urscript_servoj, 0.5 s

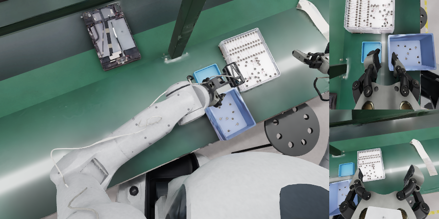R joints -86 -73 114 -118 -57 -24 66, 457 -349 215, 80 20 -57, 25 -97 0, 121. L joints 66 -70 -36 -105 65 -9 -48, 338 -82 106, 32 -66 -68, -90 -44 -1, 29. Camera 149 200 854, 16 -11 -98, -2 -99 11
servoj([-1.5076, -1.2814, 1.9849, -2.0630, -1.0013, -0.4266, 1.1500]) # right
rq_move(0) # right
servoj([1.1481, -1.2189, -0.6232, -1.8343, 1.1367, -0.1516, -0.8378]) # left
rq_move(194) # left

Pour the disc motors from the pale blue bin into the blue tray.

servoj([1.1769, -1.2191, -0.6075, -1.8465, 1.1606, -0.1328, -0.8135]) # left
rq_move(191) # left
